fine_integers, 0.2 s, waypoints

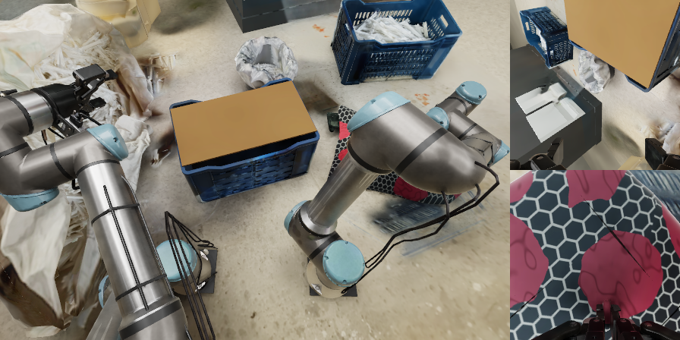R 455 -621 108, 0 0 -100, -55 84 -1, 10. L 339 367 541, 81 -34 -48, -20 61 -77, 88. Camera -159 -7 1038, 48 2 -88, 2 -100 -2
45493,-62054,10815,-9010,30063,-69,960,33875,36678,54099,-7196,20710,-8669,8760

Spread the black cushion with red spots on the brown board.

45497,-62058,12667,-9006,30060,-90,16,33890,36688,54104,-7191,20717,-8654,8720
